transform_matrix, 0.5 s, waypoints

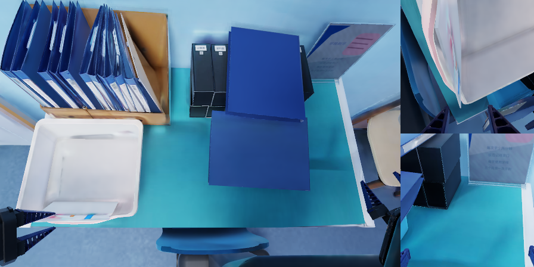R 239 -324 216, 93 23 -28, 24 -97 -1, 103. L 137 538 165, 34 -59 -74, 91 0 42, 36. Camera 135 216 844, 34 -8 -94, -1 -100 8
right matrix: 0.276 0.241 0.930 0.239 0.062 -0.971 0.233 -0.324 0.959 -0.007 -0.283 0.216; gripper: 0.103
left matrix: 0.247 0.908 0.337 0.137 0.811 -0.003 -0.586 0.538 -0.531 0.418 -0.737 0.165; gripper: 0.036

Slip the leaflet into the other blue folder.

left matrix: 0.247 0.909 0.336 0.135 0.815 -0.007 -0.580 0.520 -0.525 0.417 -0.742 0.138
